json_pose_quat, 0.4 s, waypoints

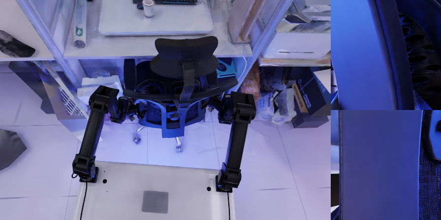R 513 -230 -37, 75 61 -25, -66 74 -17, 59. L 464 118 -152, 60 -62 -51, 75 66 8, 66. Camera -139 -28 952, 46 1 -89, 6 -100 2
{"right": {"position": [0.513, -0.230, -0.037], "rotation": [0.592, -0.330, 0.719, 0.152], "gripper": 0.059}, "left": {"position": [0.464, 0.118, -0.152], "rotation": [0.465, 0.376, 0.783, -0.172], "gripper": 0.066}}

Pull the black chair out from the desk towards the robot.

{"right": {"position": [0.476, -0.228, -0.031], "rotation": [0.598, -0.346, 0.700, 0.178], "gripper": 0.019}, "left": {"position": [0.441, 0.116, -0.146], "rotation": [0.472, 0.388, 0.770, -0.184], "gripper": 0.024}}
